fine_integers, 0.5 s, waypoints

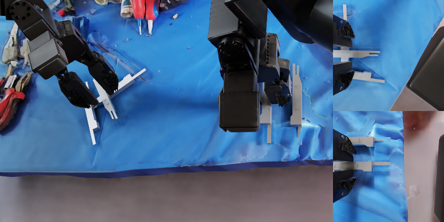R 473 -52 25, 0 1 -100, -5 100 1, 14. L 479 267 38, -24 -14 -96, -59 80 3, 26. Camera 157 -195 708, 36 40 -84, 16 -92 -36
47327,-5185,2540,836,-31378,-109,1446,47861,26713,3756,9025,-27246,805,2557

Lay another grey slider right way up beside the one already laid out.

47231,-5199,1922,811,-31370,-131,0,47827,26632,3119,8986,-27243,824,2536
